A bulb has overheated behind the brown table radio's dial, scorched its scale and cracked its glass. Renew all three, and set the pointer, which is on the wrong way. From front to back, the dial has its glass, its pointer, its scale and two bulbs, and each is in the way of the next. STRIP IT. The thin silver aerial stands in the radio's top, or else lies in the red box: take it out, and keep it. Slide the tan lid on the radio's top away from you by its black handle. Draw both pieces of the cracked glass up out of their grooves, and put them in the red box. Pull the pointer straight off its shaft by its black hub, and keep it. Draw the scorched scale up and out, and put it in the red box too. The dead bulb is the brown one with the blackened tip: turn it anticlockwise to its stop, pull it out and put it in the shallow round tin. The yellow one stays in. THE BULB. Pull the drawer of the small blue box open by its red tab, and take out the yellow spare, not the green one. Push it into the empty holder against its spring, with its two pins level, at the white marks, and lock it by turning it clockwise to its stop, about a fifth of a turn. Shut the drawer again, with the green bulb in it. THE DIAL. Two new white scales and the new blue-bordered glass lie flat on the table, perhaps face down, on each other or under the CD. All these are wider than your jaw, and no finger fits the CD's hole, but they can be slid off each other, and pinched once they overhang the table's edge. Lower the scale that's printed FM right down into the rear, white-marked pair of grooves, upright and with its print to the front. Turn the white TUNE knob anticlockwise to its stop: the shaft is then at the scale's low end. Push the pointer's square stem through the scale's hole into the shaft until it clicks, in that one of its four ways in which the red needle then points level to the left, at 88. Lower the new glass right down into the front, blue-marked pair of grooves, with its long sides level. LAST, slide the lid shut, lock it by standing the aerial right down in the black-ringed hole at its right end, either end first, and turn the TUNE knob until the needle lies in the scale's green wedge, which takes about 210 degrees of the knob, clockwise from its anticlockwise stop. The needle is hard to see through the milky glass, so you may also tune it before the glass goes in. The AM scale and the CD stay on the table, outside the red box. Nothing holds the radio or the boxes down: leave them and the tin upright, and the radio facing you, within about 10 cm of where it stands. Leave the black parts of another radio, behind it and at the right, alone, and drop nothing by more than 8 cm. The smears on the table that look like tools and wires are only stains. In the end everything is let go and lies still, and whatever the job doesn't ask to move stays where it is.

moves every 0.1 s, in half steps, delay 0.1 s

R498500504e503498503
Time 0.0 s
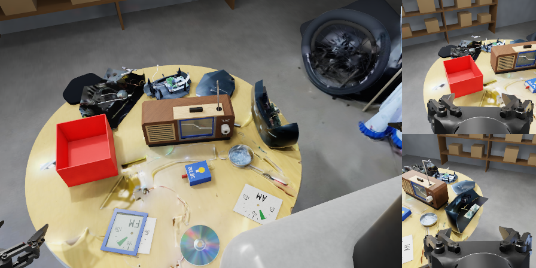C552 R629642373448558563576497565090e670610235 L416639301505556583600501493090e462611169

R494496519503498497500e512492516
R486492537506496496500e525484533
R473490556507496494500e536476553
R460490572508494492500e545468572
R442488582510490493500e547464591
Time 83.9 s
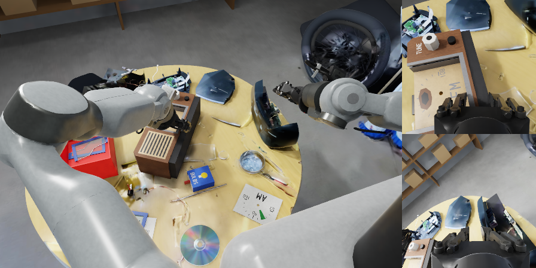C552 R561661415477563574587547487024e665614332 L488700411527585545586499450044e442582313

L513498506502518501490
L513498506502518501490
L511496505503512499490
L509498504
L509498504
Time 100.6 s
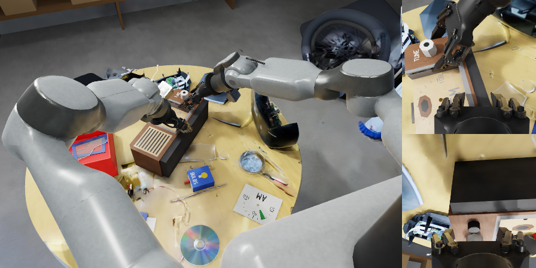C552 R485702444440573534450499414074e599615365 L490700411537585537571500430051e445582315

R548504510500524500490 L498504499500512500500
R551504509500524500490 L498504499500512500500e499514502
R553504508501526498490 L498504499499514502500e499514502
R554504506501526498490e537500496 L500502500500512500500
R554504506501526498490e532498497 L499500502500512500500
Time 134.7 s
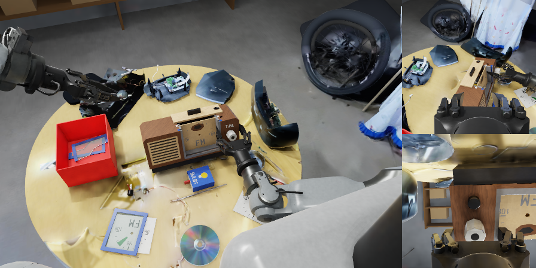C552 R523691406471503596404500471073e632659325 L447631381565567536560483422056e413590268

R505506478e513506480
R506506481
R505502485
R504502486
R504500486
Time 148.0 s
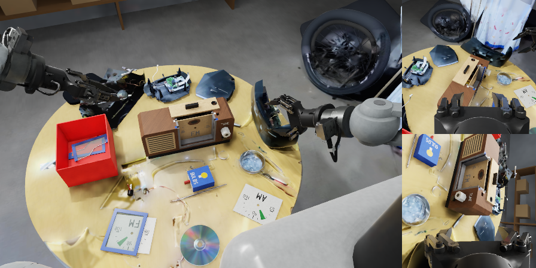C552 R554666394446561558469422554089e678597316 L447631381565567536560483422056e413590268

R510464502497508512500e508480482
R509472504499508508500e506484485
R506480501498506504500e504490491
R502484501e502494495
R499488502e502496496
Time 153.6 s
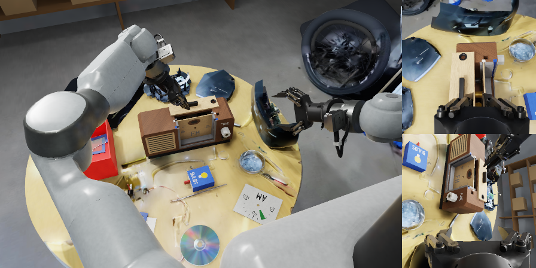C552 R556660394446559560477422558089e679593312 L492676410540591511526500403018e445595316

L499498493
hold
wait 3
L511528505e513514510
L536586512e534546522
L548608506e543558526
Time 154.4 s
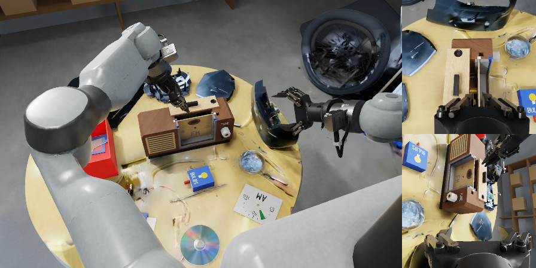C552 R556660394446559560477422558089e679593312 L494682411539591512526501403018e447594317

L528568495e527536514
L502514501
L496498505
hold
hold
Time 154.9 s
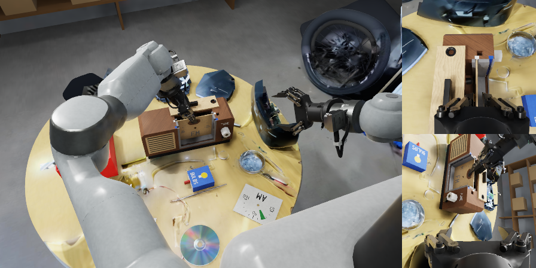C552 R556660394446559560477422558089e679593312 L498691410539591510525500403018e451600320

hold
hold
L502498501500500500482
L502498501500500500482
L500500500500500500491
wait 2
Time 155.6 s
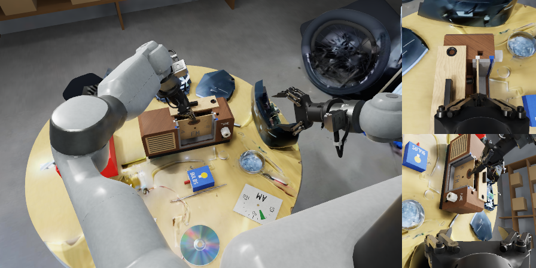C552 R556660394446559560477422558089e679593312 L498691410539591510525500403003e450599319

hold
L500494500
L500488500
L502460501
L502438501
L502426501
L502428501
L500428500
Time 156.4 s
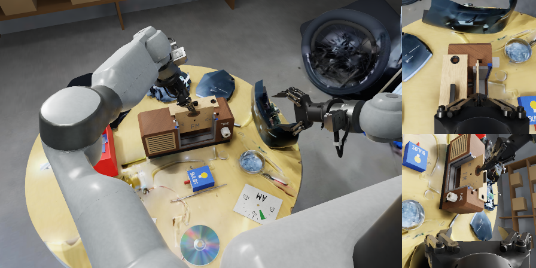C552 R556660394446559560477422558089e679593312 L498677411539592510525500403003e449593319

L502426501
L502426501
L502428501
L500456500
L500484500e502484501
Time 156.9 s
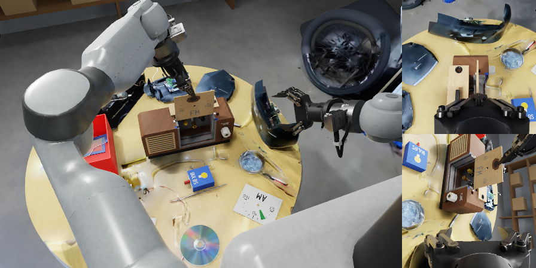C552 R556660394446559560477422558089e679593312 L498660411539591510525500403003e448585318

Le504492502
hold
hold
hold
L478488499506504501498e480498485
L428460495522510499498e434496447
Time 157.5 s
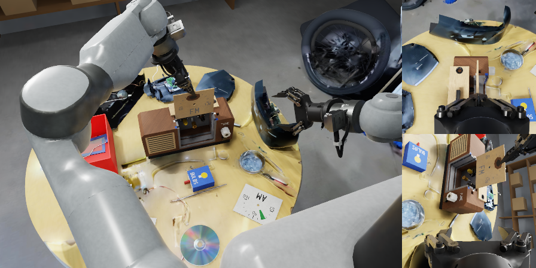C552 R556660394446559560477422558089e679593312 L497660410539591510524501403003e445584315

L387432489534510497498e397496411
L403436486529508499498e416498417
L467466490513506499498e464500462
L506492496
L504500500
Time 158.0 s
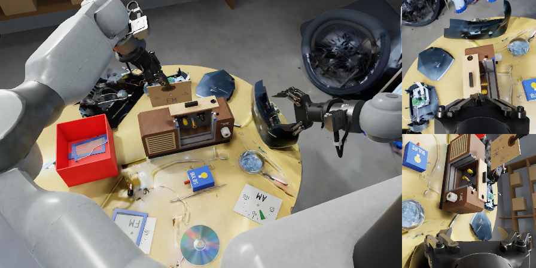C552 R556660394446559560477422558089e679593312 L480650409541588525518518403003e431584303

hold
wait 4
L481510505506498501498e490510489
L423532516516494503498e468534464
L348560518529490504498e445562432
L286580509538484508498e431578400
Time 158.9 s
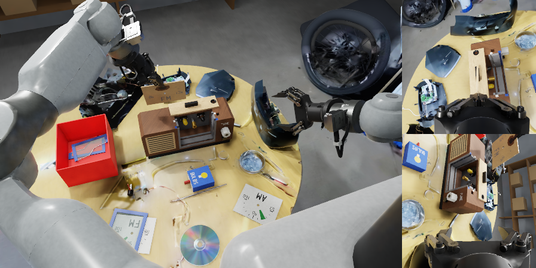C552 R556660394446559560477422558089e679593312 L465655413538585537520532407003e426589295

L253584481540482513498e432580376
L257574448536484518498e442568368
L280558425531488520498e458550372
L329538422523492517498e473532392
L398522444513496510498e486516433
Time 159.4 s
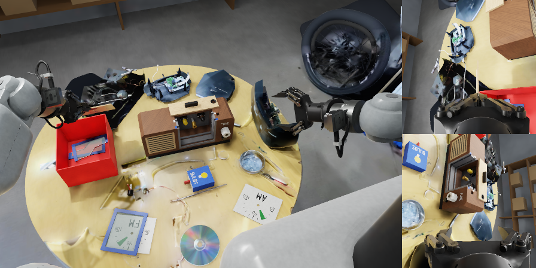C552 R556660394446559560477422558089e679593312 L407671401519573566522562425003e414604269

L465508476e494506473
L497500497
hold
hold
hold
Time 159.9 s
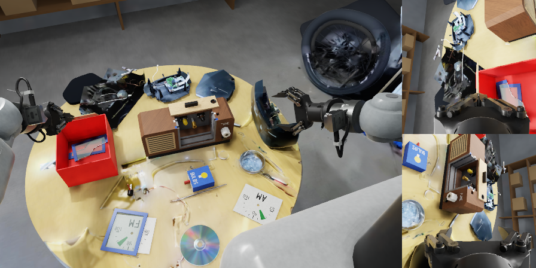C552 R556660394446559560477422558089e679593312 L403672398518572568521564426003e413607264

L495534502e503510508
L494610504500498500498e512536523
L498678495e520558535
L502666481494498499498e518552528
L496582485e510524513
L493514497
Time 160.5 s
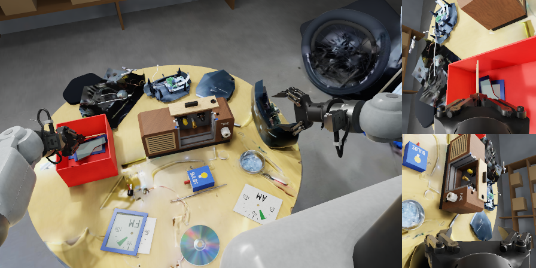C552 R556660394446559560477422558089e679593312 L403700398518572567522564426003e416614268

L495496502
L497496501
hold
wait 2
L499498502500500500522
L500500500500500500522
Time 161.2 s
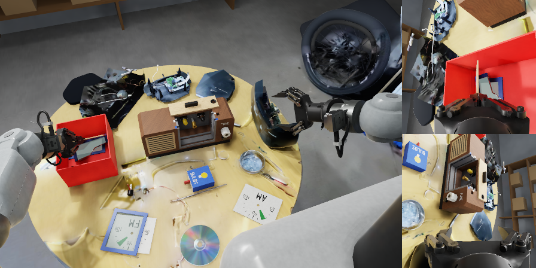C552 R556660394446559560477422558089e679593312 L402699398517572568522564426006e416615268

L500500500500500500517
L500500500500500500505
hold
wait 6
L501496498503500499500e497498492
L502482490512496497500e490496467
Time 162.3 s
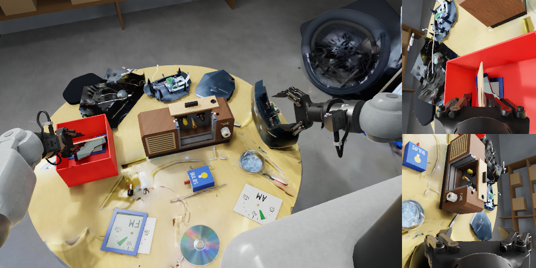C552 R556660394446559560477422558089e679593312 L403699398518571568522565427024e415614265

L503462477523492493500e483492434
L509450460529488489500e481486409
L516434453532486488500e483478399
L522424446532486488500e489472397
L523422449531488490500e495468406
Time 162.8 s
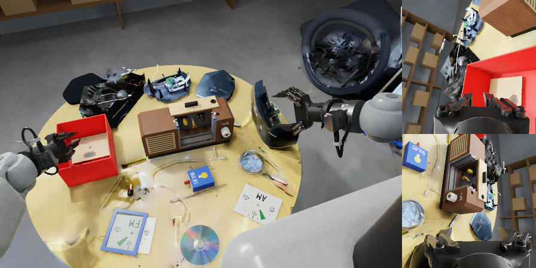C552 R556660394446559560477422558089e679593312 L402683390513548587536579451024e412610248

L520436454523490493500e499470428
L518462469513494495500e500480454
L513486486e502492481
L506500496
hold
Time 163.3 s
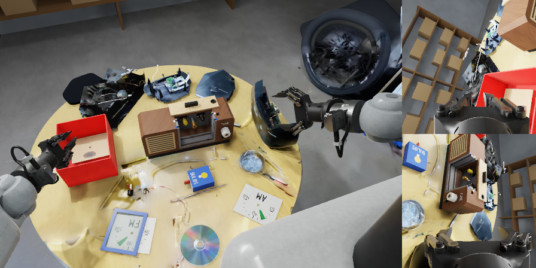C552 R556660394446559560477422558089e679593312 L405674383510537592541583462024e412606236

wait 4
L515508505e500504504
L560532518502496495500e501518518
L626562527503494488500e504536535
L690590520501494483500e510554548
L722594502501492483500e514568552
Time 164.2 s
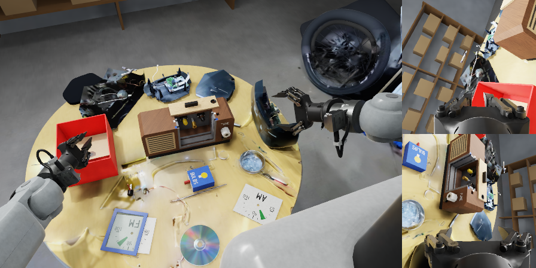C552 R556660394446559560477422558089e679593312 L423683388505534594548581468024e413612241

L735584477500492485500e521576551
L728566454499494487500e527576543
L700542444499496488500e529568534
L658522445499498493500e526556525
L598508462e518534514
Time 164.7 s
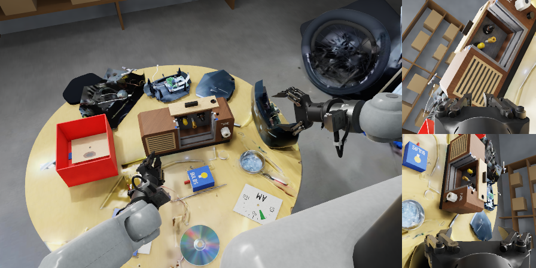C552 R556660394446559560477422558089e679593312 L472697378500533594557577473024e418627251

L545502483e508514506
L511500496
hold
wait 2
L507502510503498499500e507510510
L519506530507494499500e519532530
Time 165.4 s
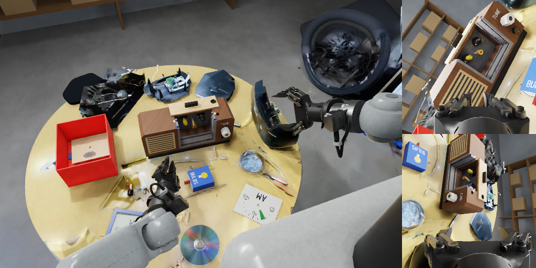C552 R556660394446559560477422558089e679593312 L478697377501533595558577473024e422634255

L535512555514490498500e541558555
L554512572521486498500e564576574
L570512579522484499500e585584585
L583508574522482499500e600582586
L586500564522482499500e607574580
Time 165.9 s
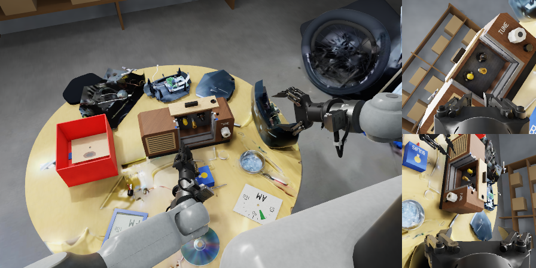C552 R556660394446559560477422558089e679593312 L493697394488515598562578496024e436648270

L584496548520484500500e603558565
L566494533515486500500e586542549
L543498517509492500500e555524529
L513502506e521508511
L499506502
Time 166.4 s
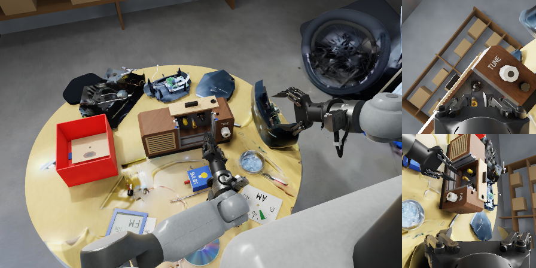C552 R556660394446559560477422558089e679593312 L508695401479503598562577511024e455659282

L499504502
hold
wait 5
L491502535e507494518
L476502599e521482553
L464492617e524476561
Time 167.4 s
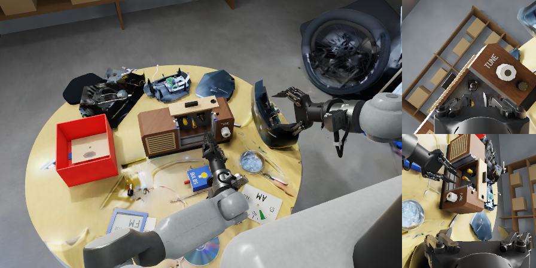C552 R556660394446559560477422558089e679593312 L508698409481504598563577509024e456658284

L468488569e512486533
L484500517
hold
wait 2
L503502499500500500494
L503500499500500500494
